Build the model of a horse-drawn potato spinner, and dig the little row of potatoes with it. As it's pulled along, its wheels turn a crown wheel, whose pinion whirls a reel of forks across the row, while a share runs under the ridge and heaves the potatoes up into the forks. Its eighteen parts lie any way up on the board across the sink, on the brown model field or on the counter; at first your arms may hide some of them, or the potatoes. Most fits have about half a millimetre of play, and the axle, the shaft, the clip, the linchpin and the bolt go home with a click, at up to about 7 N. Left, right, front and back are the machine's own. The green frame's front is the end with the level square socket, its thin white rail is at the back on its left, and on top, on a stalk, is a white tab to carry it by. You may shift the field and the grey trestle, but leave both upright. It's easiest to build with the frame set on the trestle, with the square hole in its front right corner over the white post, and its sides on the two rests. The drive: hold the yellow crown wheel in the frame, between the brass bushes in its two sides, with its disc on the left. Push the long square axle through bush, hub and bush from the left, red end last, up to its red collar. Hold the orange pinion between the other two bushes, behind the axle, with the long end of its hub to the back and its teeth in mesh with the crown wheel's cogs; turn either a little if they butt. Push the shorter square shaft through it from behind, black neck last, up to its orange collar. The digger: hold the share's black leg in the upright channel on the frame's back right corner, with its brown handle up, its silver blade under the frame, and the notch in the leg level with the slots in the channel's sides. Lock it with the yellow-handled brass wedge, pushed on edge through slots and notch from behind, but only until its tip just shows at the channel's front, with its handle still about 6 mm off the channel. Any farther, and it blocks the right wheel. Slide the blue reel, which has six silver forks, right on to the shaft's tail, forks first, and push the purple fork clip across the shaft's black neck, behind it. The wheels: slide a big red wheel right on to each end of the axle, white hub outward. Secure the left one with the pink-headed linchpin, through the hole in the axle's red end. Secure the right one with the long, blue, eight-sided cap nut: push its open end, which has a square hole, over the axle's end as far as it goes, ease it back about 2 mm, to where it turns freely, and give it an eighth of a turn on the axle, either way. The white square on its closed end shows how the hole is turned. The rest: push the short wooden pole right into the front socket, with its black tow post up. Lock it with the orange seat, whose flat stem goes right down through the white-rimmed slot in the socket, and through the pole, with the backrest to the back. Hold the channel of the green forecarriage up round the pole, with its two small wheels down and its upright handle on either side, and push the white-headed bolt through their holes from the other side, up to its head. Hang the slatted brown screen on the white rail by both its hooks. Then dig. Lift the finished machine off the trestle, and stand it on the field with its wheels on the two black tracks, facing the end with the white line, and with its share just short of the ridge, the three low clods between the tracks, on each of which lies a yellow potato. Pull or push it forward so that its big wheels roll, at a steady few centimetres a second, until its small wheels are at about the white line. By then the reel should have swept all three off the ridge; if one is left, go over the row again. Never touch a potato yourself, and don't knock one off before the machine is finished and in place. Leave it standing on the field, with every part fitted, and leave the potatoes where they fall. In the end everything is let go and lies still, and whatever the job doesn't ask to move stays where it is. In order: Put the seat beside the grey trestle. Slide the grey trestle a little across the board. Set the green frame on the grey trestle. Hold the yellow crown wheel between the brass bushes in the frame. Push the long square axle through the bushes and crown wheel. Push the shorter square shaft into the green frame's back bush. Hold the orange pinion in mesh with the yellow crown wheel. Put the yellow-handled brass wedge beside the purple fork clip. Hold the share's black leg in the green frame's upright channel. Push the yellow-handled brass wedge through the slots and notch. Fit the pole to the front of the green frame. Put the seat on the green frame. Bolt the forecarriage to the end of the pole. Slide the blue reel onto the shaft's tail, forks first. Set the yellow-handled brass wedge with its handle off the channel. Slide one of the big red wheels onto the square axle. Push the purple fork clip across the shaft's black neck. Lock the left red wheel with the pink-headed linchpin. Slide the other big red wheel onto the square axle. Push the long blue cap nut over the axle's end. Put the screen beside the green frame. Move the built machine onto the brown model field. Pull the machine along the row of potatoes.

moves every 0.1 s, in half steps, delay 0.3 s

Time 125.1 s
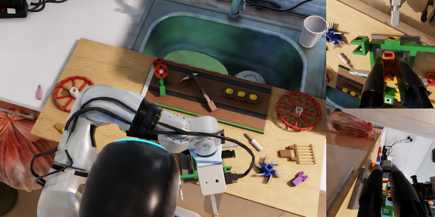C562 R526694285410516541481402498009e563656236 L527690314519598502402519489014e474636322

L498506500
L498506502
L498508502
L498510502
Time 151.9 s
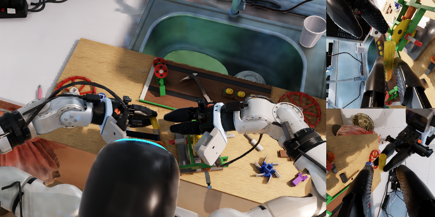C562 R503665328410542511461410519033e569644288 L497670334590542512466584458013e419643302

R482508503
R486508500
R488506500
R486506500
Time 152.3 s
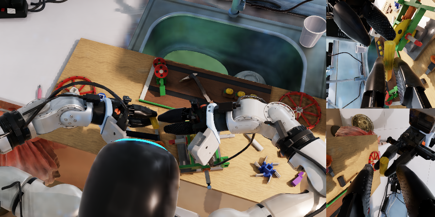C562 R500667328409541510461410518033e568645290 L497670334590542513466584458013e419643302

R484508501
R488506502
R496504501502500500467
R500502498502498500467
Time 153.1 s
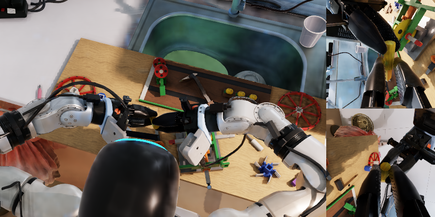C562 R496669329409541510461410518013e567646292 L497670334590542513466584458012e419643302

hold
hold
hold
hold
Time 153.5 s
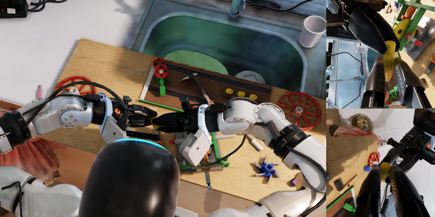C562 R496669329409540510462409517013e567647292 L497670334590543513466584458012e419643302

hold
hold
L500500500500500500514
L500500498500500500512
L500500500500500500508
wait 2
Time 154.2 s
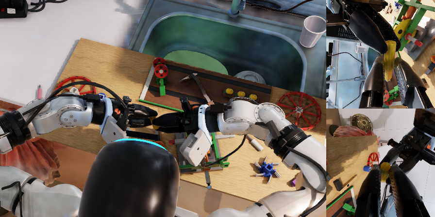C562 R496669329409540510462409516013e567647292 L497670334590542513466584458019e419643302

hold
L479492497
L459482495
L446476493
L444474491
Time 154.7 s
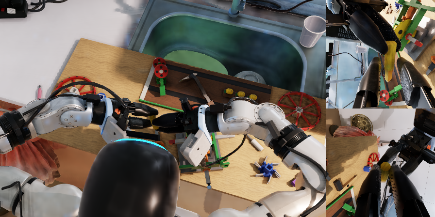C562 R496669329409540510462409516013e567647292 L497670334590542512466584458023e419643301

R510488500498502502490 L464482492
R520474501 L485492496
R543442503497502509490
R562414506498502514490
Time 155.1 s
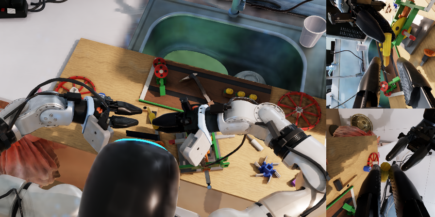C562 R496668329409540510462409516012e567646292 L488666332590542513466584459023e416641295

R576392508499502520490
R549426504500502514490
R525464502499500508490
R506496499
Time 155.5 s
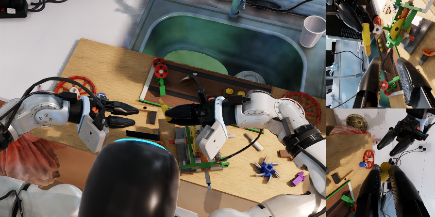C562 R504658330407535511467407519012e568643289 L488665332590542512466584459023e416641294

hold
hold
hold
R518500499498506490490
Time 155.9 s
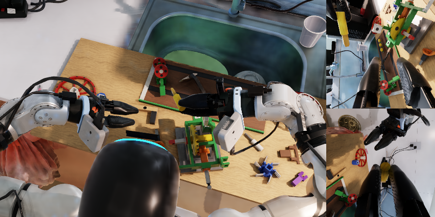C562 R509651330405530512473406519012e568641287 L487665332590542512466584458023e416641294

R536500498495510483490
R572498494488522463490
R600498494482530450490
R622498492478538441490
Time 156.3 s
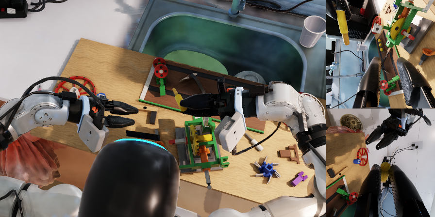C562 R510651330406532512471406519012e568641287 L487665332590542512466584458023e416641294

R628502491476538437490
R632512487477538435490
R629524485477538433490
R624552478482534430490
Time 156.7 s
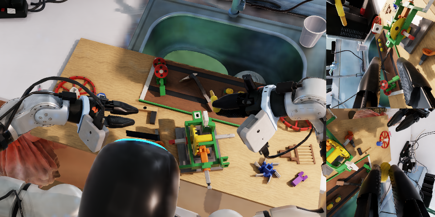C562 R529650328426562524446423533012e569634278 L487665332590542512466584458023e416641294

R623588470480532428490
R619620462478528427490
R608612464486522425490
R605610462487520423490
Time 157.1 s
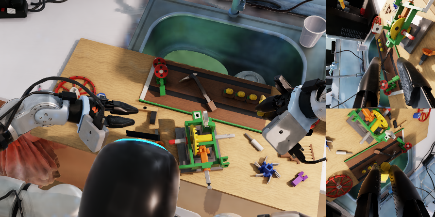C562 R550652325462587531430451552012e569630272 L487665332590542512466584458023e416641294

R606606464489520423490
R599604463492516428490
R595602462497512434490
R571608454509498458490
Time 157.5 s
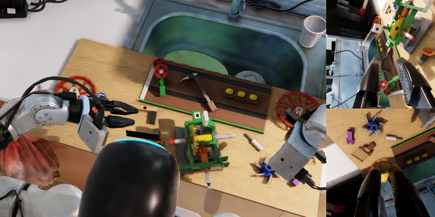C562 R567669319501597525425484564012e569632265 L487665332590542512466584458023e416641294

R550612447518486477490
R529608445525476494490
R514606447527470504490
R507566466517478503490
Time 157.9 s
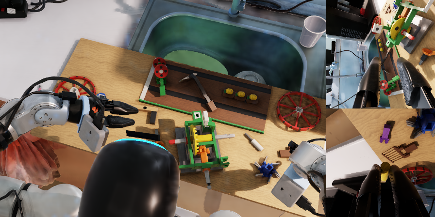C562 R582690309536590524429510570012e568633257 L487665332590542512466584458023e416641294

R503530481506488501490
R505508491
R504506489
R504506489
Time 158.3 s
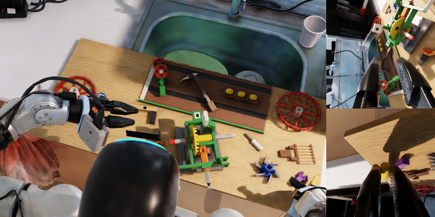C562 R585705302531587539421500562012e566634251 L487665332590542512466584458023e416641294

R504506489
R503506491
R501504494
hold
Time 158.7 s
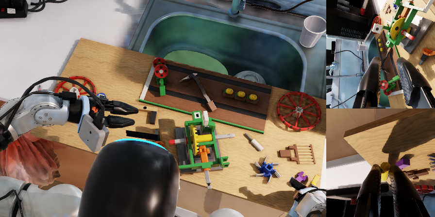C562 R585705302530586541420499561012e566634251 L487665332590542512466584458023e416641294

hold
hold
hold
R500502500502500498490
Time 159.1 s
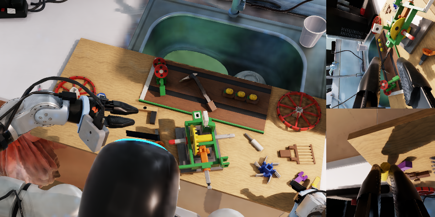C562 R585706301531586540420500560012e566633251 L487665332590542512466584458023e416641294

R502506500
R502510500506500497490
R502514502506500497490
R500514502505500495490
R500516502
R500516500
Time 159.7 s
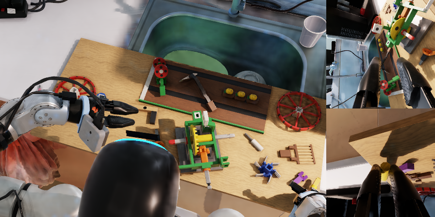C562 R586707301532585541421501561012e566634251 L487665332590542512466584458023e416641294

R500514500
R502506498
R502504498
R499504496
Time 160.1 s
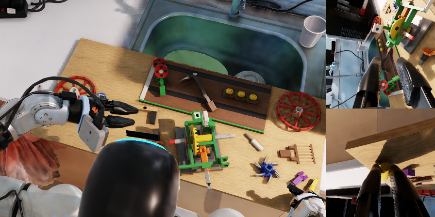C562 R586709301534584543420501561012e567634254 L487665332590542512466584458023e416641294

R499504496
R499504496
R499504496
R500500500500500500490
